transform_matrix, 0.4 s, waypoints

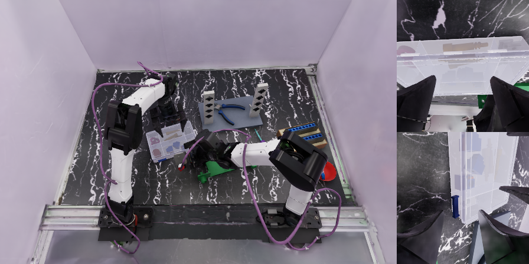R 268 52 44, 38 64 -67, 72 25 64, 53. L 347 151 54, -11 -4 -99, 29 -96 1, 82. Camera -186 13 939, 51 2 -86, 1 -100 -2
right matrix: -0.577 0.725 0.377 0.268 0.727 0.246 0.641 0.052 0.372 0.644 -0.669 0.044; gripper: 0.053
left matrix: 0.952 0.288 -0.106 0.347 0.285 -0.958 -0.038 0.151 -0.113 0.006 -0.994 0.054; gripper: 0.082

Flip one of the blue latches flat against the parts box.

right matrix: -0.574 0.727 0.377 0.268 0.722 0.233 0.651 0.056 0.385 0.646 -0.659 0.046
left matrix: 0.952 0.285 -0.109 0.345 0.283 -0.958 -0.035 0.153 -0.115 0.002 -0.993 0.050; gripper: 0.083
